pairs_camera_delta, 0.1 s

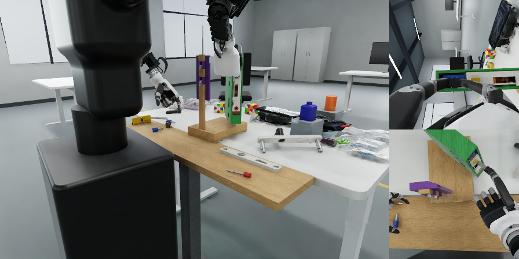R 159 -228 863, 46 -22 86, -2 96 26, 13, tips -3 119 202, -4 153 207, -13 120 143, -34 125 145, -52 130 146. L -108 -94 1062, 11 85 -52, 77 26 58, 93, tips 10 78 206, 12 190 214, 20 120 144, 41 126 145, 59 131 145. Camera 348, -1 -95 -30

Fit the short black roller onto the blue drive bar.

R: position x=+1 y=-10 z=+6 rotation rx=+0.5 ry=+0.0 rz=-1.6 grip=-13 index index_x=+0 index_y=+0 index_z=+0 | L: position x=+0 y=+0 z=+0 rotation rx=+0.1 ry=+0.0 rz=+0.1 grip=+4 thumb thumb_x=+0 thumb_y=+0 thumb_z=+0 index index_x=+0 index_y=+0 index_z=+0 middle middle_x=+0 middle_y=+0 middle_z=+0
